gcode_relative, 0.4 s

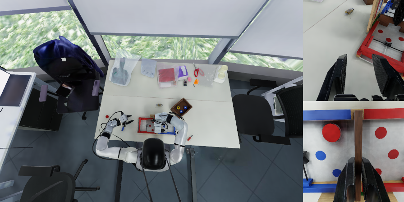R 224 -30 35, -20 0 -98, 1 100 0, 8. L 265 183 93, 41 -79 -46, -88 -47 2, 37. Camera 70 26 1122, 32 0 -95, 5 -100 1

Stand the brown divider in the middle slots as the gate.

T1 G91 G1 X-11.6 Y0.6 Z0.1 A0.0 B-0.1 C-1.3 S0.0
T2 G91 G1 X0.0 Y0.0 Z0.0 A0.0 B0.0 C0.0 S36.3
